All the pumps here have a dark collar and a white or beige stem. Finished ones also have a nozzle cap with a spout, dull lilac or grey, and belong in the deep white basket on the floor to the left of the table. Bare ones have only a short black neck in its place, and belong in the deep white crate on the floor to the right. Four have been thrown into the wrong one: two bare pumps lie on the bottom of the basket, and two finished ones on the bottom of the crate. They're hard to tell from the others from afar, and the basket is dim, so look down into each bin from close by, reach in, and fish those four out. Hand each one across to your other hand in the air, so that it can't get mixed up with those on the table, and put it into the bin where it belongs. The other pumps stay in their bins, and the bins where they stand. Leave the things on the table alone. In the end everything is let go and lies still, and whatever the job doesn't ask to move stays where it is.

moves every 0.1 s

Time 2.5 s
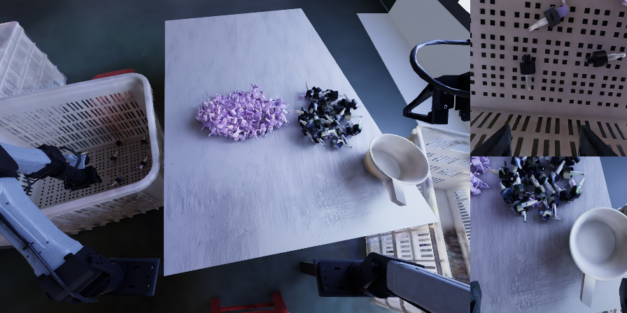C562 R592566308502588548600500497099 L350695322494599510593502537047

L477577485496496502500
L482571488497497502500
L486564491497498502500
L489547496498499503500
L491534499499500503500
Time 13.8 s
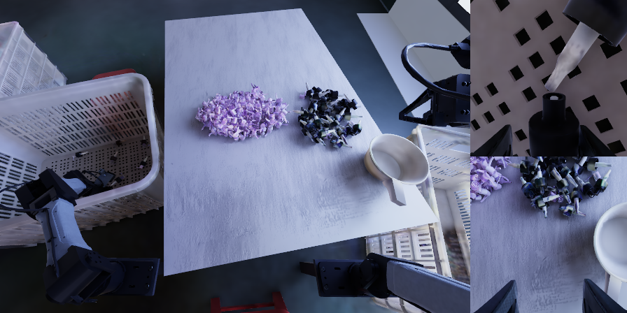C562 R585569309491588546599510499047 L333741329480595526592527473045

hold
L501500500500499500460
L500500500500499500460
L499500499500499500472
L499500499500499500472
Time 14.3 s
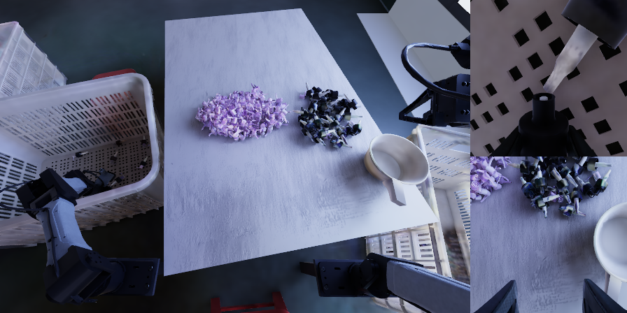C562 R585569309491588546599510499047 L333741329480595525593527473029

L500500500500500500472
hold
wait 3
R499500500 L496494504500500498490
R498501500500500501500 L491488508500499497490
R494502501500499503500 L490475510501499493490
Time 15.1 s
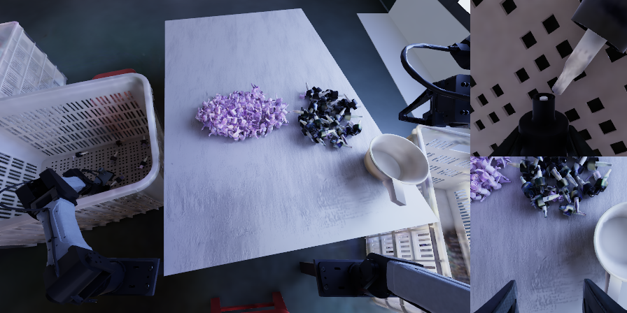C562 R585570309491589545599511499047 L331740330481595525593526473029

R491503501499499505500 L492466510501498490490
R486504502499498508500 L507452503501498484490
R481505503499498510500 L512431505502497482490
R475507504498497513500 L520408507504496481490
R472508505498497515500 L524397509507495481490
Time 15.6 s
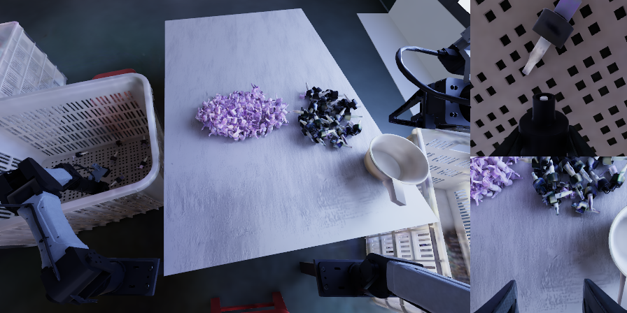C562 R581572309483588544598518501047 L340724328501598520597505475029

R469508505498497517500 L533400510507494480490
R467510506498497518500 L542409510506494478490
R464509506497496520500 L551418510505495477490
R462508507497496521500 L558421508504495476490
R460508508497496522500 L565420509504496475490
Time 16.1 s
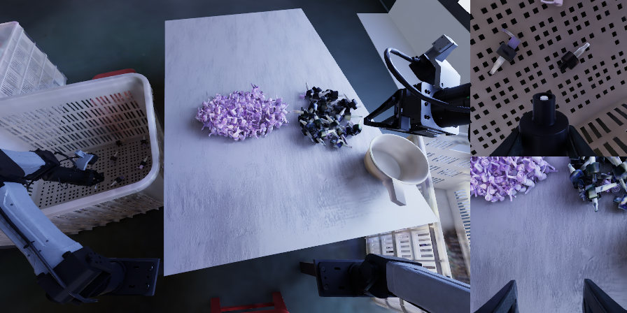C562 R571576310465584540593537505047 L355694329522595524597482482029

R458510508496496523500 L565419511504495476490
R456511509496496524500 L565418511504495476490
R455510510496495525500 L566419509504494476490
R454509510496495526500 L568421507504494476490
R454508511496495526500 L570422505503494476490
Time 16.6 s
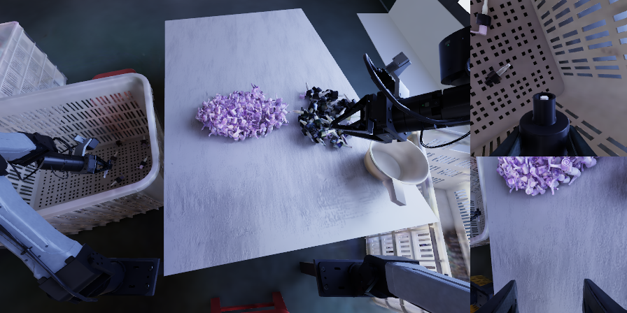C562 R556583312442574533580559507047 L379668331543586527590459486029

R453507510496495527500 L570423505503494476490
R453506511496495527500 L571423505503493476490
R453505511496495527500 L572424503503493476490
R454504512496494527500 L573425503503493476490
R455503512496494527500 L573428502503493476490
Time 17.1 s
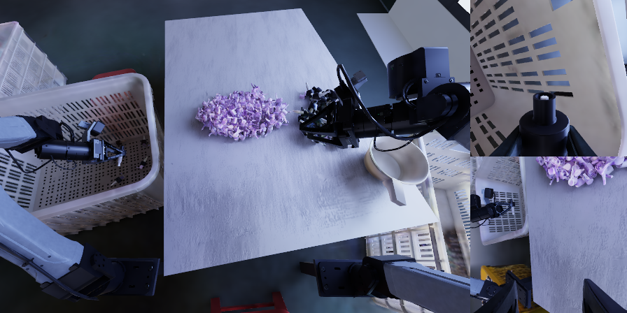C562 R542588314424559527562578506047 L403646332559575531580441489029

R456502512496494526500 L574429502503493476490
R457501511496494526500 L575432502502494476490
R459499511497493525500 L575433503502494476490
R461497511497493524500 L575435503502495476490
R462495510497492523500 L575438502501496475490
